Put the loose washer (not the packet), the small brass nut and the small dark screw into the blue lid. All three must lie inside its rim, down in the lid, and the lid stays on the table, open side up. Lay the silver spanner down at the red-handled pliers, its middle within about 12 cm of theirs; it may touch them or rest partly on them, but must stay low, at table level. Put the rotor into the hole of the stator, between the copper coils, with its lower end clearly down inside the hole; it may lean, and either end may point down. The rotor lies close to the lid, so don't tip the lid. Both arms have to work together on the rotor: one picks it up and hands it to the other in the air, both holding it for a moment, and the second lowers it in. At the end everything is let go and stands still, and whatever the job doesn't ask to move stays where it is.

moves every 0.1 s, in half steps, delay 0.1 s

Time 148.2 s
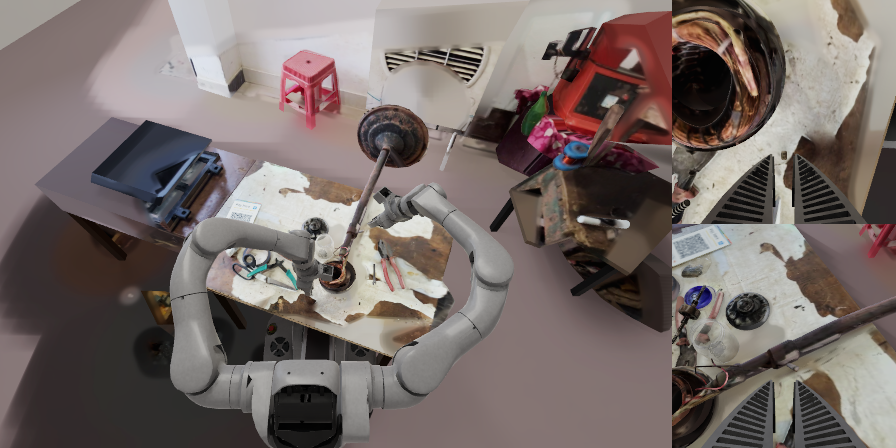C556 R540788444472590533568494573020e598698342 L479825387503600503491503400020e431677360

L502516501
L501514503
L499516502
L499512502
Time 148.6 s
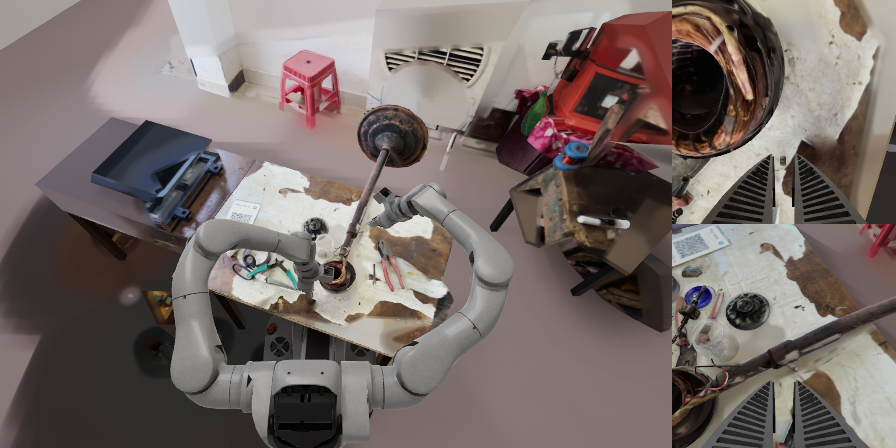C556 R540788444472590533568494573020e598698342 L480828387503600503492503400020e432679361

L499512502
L501512503
L501512503
L499510504
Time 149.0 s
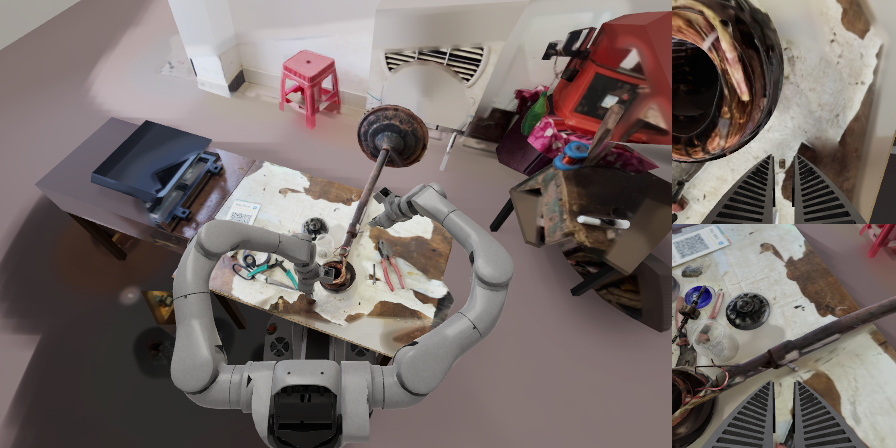C556 R540788444472590533568494573020e598698342 L480829387503600503492503400020e432680361

L498506503
L499504502
L499504502
L499504502
L499504502
hold
